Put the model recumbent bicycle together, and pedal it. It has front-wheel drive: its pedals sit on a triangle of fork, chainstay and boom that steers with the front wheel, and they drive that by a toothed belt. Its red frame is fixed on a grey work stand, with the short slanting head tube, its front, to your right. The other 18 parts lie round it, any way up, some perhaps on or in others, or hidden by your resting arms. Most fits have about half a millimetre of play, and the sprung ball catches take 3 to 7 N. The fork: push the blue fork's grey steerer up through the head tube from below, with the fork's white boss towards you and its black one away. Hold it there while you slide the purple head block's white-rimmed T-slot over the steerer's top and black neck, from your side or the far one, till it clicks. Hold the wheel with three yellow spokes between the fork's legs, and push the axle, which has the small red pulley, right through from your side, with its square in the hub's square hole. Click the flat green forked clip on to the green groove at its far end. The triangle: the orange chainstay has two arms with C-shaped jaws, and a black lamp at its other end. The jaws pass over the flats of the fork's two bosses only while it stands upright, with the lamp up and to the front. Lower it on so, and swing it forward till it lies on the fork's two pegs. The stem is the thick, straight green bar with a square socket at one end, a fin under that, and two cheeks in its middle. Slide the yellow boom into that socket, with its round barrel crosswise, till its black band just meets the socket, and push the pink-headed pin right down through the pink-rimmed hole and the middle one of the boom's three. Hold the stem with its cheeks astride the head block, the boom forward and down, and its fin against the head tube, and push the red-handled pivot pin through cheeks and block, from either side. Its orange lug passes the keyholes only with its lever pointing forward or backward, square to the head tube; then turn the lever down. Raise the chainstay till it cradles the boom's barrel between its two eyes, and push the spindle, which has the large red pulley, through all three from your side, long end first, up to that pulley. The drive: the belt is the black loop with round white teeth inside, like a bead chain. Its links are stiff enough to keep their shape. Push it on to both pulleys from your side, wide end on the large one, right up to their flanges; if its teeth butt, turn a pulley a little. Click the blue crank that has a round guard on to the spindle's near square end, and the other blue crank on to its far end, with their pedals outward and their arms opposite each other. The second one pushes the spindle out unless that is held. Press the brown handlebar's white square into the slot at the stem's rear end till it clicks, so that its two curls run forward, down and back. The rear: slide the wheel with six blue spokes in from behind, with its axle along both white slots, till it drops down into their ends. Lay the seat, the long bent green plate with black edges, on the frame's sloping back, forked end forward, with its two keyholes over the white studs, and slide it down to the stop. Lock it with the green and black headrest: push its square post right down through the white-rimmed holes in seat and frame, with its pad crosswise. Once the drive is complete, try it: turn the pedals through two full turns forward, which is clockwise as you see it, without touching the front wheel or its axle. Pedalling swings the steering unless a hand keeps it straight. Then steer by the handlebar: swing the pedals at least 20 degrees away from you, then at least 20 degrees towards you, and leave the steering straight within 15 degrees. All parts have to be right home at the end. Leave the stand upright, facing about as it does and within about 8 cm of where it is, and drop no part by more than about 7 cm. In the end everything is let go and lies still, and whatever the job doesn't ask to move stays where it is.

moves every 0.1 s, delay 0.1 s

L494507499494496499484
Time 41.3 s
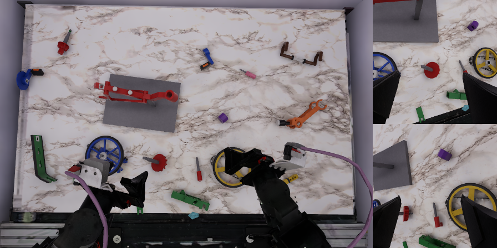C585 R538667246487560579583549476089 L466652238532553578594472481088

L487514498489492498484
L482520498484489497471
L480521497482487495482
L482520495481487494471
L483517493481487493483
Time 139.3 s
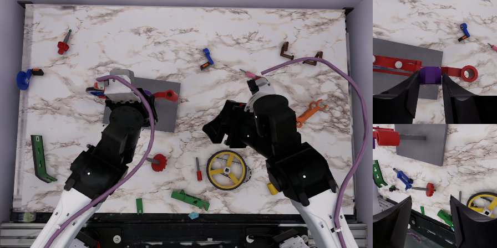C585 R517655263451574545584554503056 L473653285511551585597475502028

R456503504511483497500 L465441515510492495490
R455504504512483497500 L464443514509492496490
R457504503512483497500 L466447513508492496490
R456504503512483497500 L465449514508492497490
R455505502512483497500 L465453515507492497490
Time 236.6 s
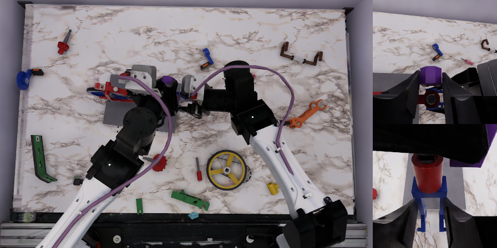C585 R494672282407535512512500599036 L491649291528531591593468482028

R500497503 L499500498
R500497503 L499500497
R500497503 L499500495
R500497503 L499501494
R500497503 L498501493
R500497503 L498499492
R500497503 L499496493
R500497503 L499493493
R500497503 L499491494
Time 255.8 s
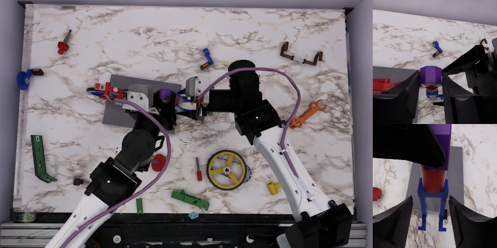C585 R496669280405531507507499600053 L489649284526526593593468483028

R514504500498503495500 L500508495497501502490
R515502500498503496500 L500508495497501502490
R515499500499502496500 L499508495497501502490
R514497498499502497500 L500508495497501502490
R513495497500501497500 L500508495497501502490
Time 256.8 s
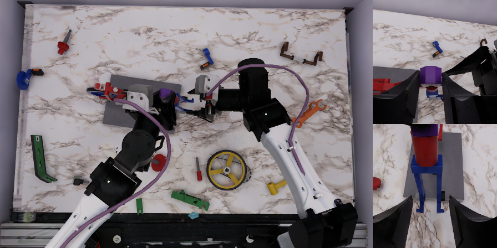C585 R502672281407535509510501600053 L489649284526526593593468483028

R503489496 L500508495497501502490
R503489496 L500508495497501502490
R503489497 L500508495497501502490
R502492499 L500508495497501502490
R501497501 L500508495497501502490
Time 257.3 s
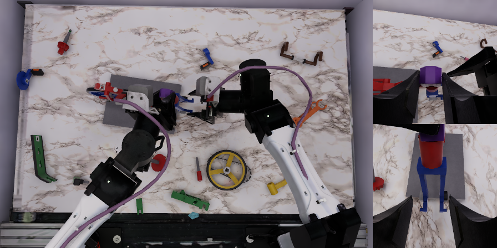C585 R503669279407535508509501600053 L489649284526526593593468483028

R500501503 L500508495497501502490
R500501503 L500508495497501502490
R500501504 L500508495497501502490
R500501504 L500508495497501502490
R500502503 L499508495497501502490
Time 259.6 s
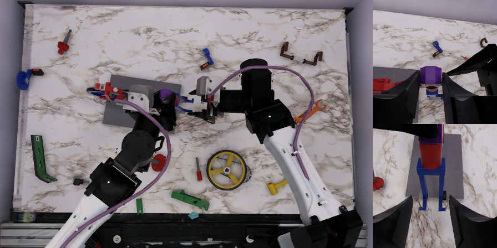C585 R503669280407535509510500600053 L490649283526526593593469482028

L517509485495509499490
L517508486495509499490
L512511488495507500490
L508513489495505501490
L505514490494504502490
L505515491494503502490
L508513490495505502490
L510511489495506501490
L513510488495507500490
L516509487495508500490
L517509487495508499490
L516509487495508499490
L516509487495508500490
L516509487495508500490
L516509487495508500490
L516509487495508500490
L516509487495508500490
L516509487495508500490
L516509487495508500490
L507505493498504500490
L498501500500500500490
L499500499500500500517
L499501499500500500517
L500501499500500500517
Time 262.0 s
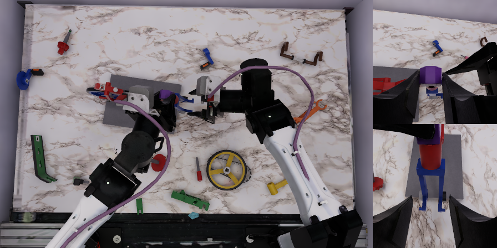C585 R503669280407535509510500600054 L489651282526529592594470483042

L502495502
L504488504504500497500
L505486505505501496500
L505486505505501496500
L500483496505500496500
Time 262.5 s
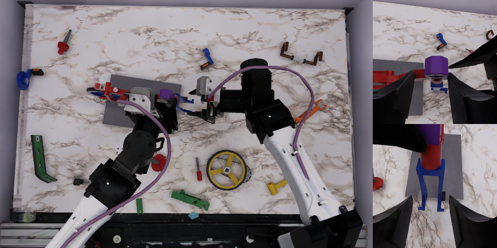C585 R503669280407535509510500600054 L488653282526531591594471483044

L495482487505499497500
L497486474503501500500
L502493465500503502500
L513508468497507506500
L521526473493510511500
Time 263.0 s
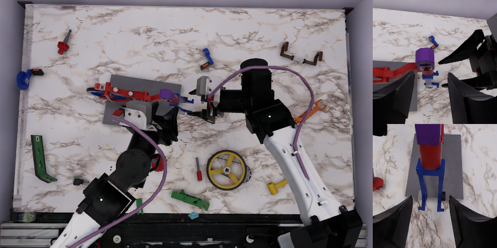C585 R503669280407535509510500600054 L491645272532525591592468476044

L517533483492508512500
L519539483491510514493
L523543482490512515493
L521541484490511514495
L523543480490513514500
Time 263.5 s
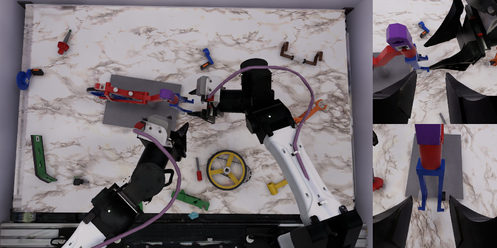C585 R503669280407535509510500600054 L499652265541534585591476466038

L523541478491514514500
L519534482493512512500
L519538479492513514500
L518541477492514515500
L515537480493512514500
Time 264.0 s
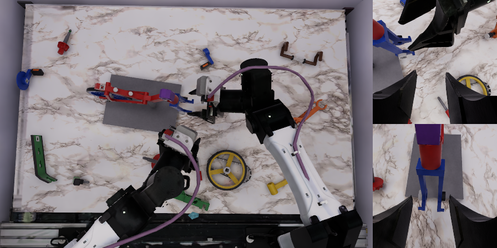C585 R503669280407535509510500600054 L506661257548545575587484454038

L516541477493513514500
L514544477493513515500
L511541480494511514500
L512548480494512515500
L512552480494512516500
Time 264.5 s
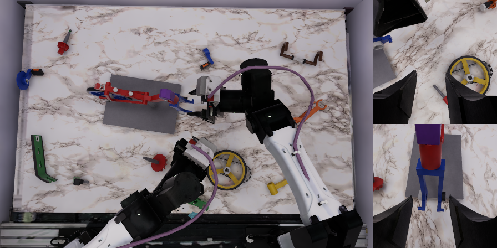C585 R503669280407535509510500600054 L512669249554553566581490442038

L512552482494512515500
L515554483494512514500
L514551486495511513500
L514547489496510511500
L512537493497508508500
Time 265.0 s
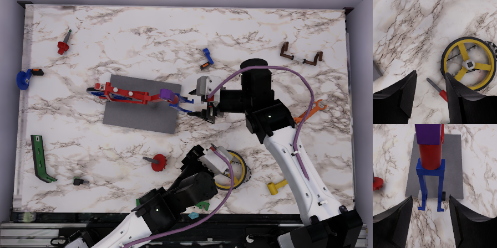C585 R503669280407535509510500600054 L518684242554564555572498431038

L512529495498507506500
L511523497499506504500
L512522498499505504500
L511521498499504503500
L510518499499504503500
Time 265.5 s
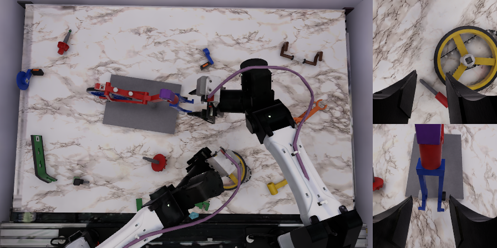C585 R503669280407535509510500600054 L521691240554568550568500427038

L510515500500503502500
L510514500500503502500
L511514500499503502500
L510513500499503502500
L508510502499502502500
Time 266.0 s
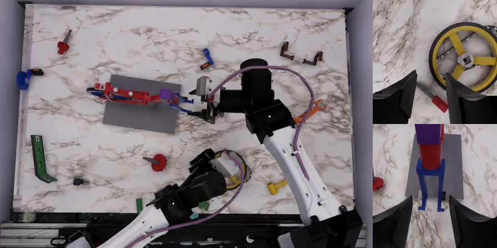C585 R503669280407535509510500600054 L523695239554569548566501424038

L508506503
L507503503
L507504503
L506505502
L506505502
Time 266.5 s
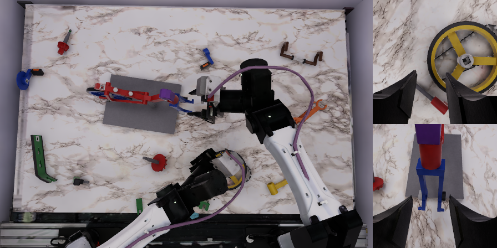C585 R503669280407535509510500600054 L524696239554569547565501424038

L505505502
L502504501
hold
hold
hold
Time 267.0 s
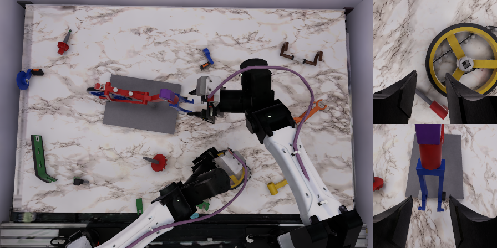C585 R503669280407535509510500600054 L525697239554570547564502423038

hold
L504499494501504500500
L507499487501509499500
L509500481500512499500
L510502478500514499500
L507504477500515500500
L505505476500515501500
L502507476500514501500
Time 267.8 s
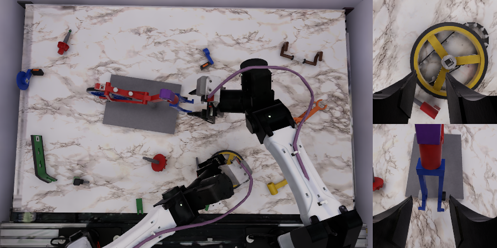C585 R503669280407535509510500600054 L529697234561569539553501415038

L500508476499513501500
L499508478499513501500
L500506479499512501500
L500505480500512501500
L500505479500512501500
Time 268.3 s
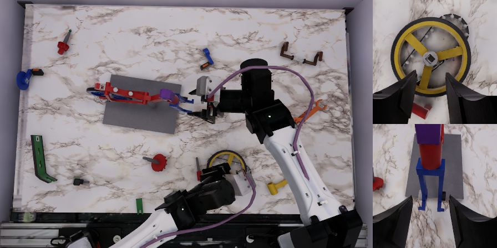C585 R503669280407535509510500600054 L532698227566570529538502408038

L499506479500512501500
L499507479499511501500
L499507480499511501500
L499507479499511501500
L499508479499512501500
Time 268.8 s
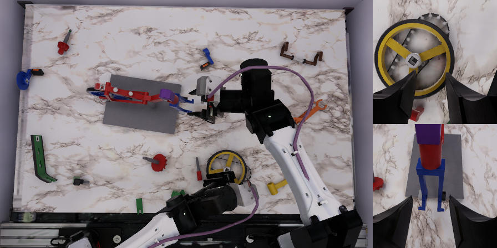C585 R503669280407535509510500600054 L534698221569569521527502404038

L498509479499512501500
L501513483499509501500
L502516488499507502500
L503518492499504502500
L503519494498503502500
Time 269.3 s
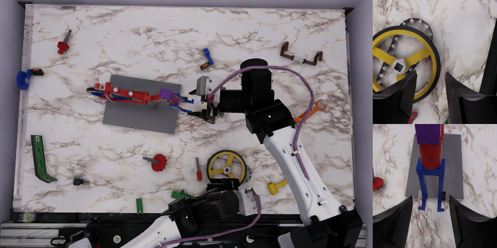C585 R503669280407535509510500600054 L536701216571570513516502401038

L503512496
L505507497
L507505498
L508505499
L508505499
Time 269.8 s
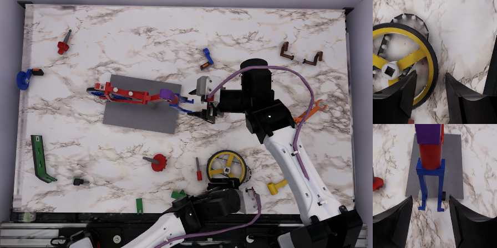C585 R503669280407535509510500600054 L538705216570571512515502401038

L506503498
L504501498
L503500498
L502500498
L502500498
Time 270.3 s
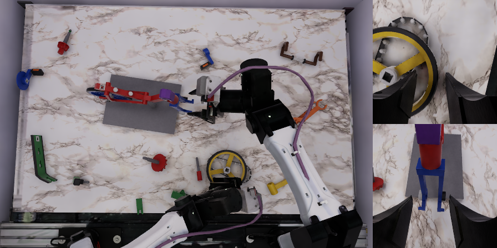C585 R503669280407535509510500600054 L539706216570571512515502401038

L501500498
L501500498
L501501498
hold
hold
